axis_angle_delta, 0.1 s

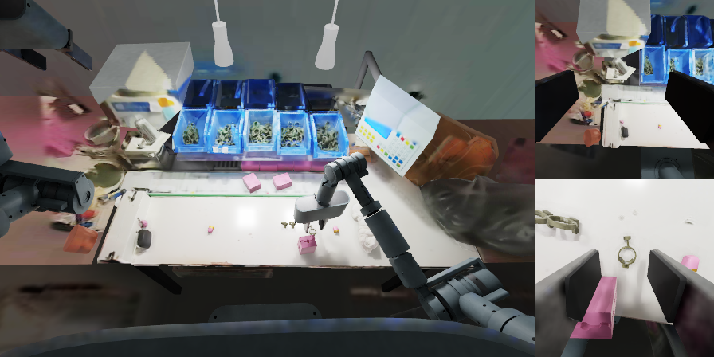R 444 -173 49, 0 0 -100, 17 -99 0, 46. L 601 408 558, 57 1 -82, -1 -100 -1, 88. Base. Head -2 54. Camera 78 -3 853, 58 -2 -82, -3 -100 0

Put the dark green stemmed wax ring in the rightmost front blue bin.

right position: 0.2 -0.3 -2.1; rotation: -0.15 0.31 -0.94 0.9; gripper: 4.5
left position: 0.0 0.0 0.0; rotation: 0.21 0.53 0.82 0.1; gripper: 8.8
base: 0.0 0.0 0.0
